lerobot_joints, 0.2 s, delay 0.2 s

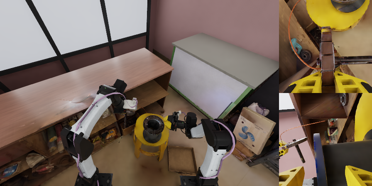R joints 2 114 38 53 -69 70, 359 -141 154, 30 94 -15, -8 -13 -99, 51. L joints -23 103 109 -78 6 68, 351 143 308, 24 -22 -95, -97 1 -24, 12. Camera -79 33 940, 67 2 -74, 3 -100 0
{"right_j1.pos": 2.3, "right_j2.pos": 114.5, "right_j3.pos": 37.6, "right_j4.pos": 52.7, "right_j5.pos": -68.6, "right_j6.pos": 69.6, "right_grip.pos": 54, "left_j1.pos": -22.7, "left_j2.pos": 102.9, "left_j3.pos": 109.0, "left_j4.pos": -78.4, "left_j5.pos": 6.4, "left_j6.pos": 68.1, "left_grip.pos": 13}

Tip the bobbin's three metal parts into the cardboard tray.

{"right_j1.pos": 6.1, "right_j2.pos": 122.7, "right_j3.pos": 39.6, "right_j4.pos": 74.1, "right_j5.pos": -68.2, "right_j6.pos": 82.5, "right_grip.pos": 53, "left_j1.pos": -23.4, "left_j2.pos": 98.2, "left_j3.pos": 111.4, "left_j4.pos": -75.5, "left_j5.pos": 7.1, "left_j6.pos": 68.7, "left_grip.pos": 0}
